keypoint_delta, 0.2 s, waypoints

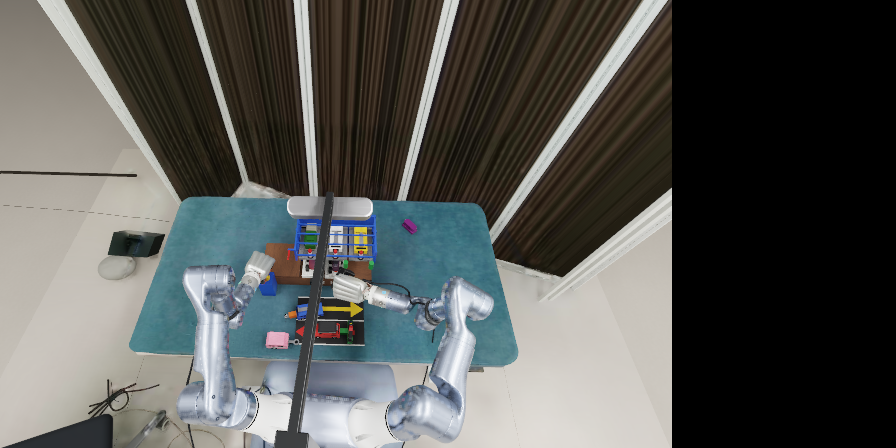R 39 1089 517, 2 87 49, -100 2 1, 30, tips -22 97 108, -39 121 132, -34 77 77, -48 82 64, -65 80 58. L -253 1162 563, 1 100 0, 30 0 95, 12, tips -6 102 109, 12 111 143, 13 82 72, 32 78 72, 49 80 66. Camera 1273, 0 82 57, 100 0 0

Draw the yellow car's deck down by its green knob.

R525481497505500499493500498t500501499i500500500 L500501500495500488499500512t500500500
